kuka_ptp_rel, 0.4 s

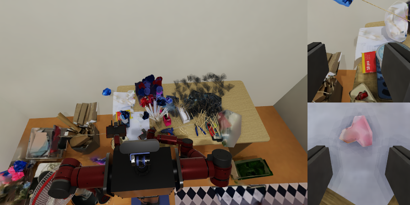R joints 143 -112 5 52 36 -67 -132, 401 4 31, 30 22 -93, 52 -85 -3, 47. L joints -70 -110 143 -104 89 61 -49, 463 234 195, 94 17 -30, 12 -97 -19, 48. Camera -184 -43 1391, 57 -4 -82, -7 -100 -1

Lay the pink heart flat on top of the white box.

R: PTP_REL {A1 3.04, A2 -2.70, A3 -4.71, A4 -5.02, A5 2.74, A6 3.87, A7 2.27}
R: GRIP(46.9)
L: GRIP(47.2)
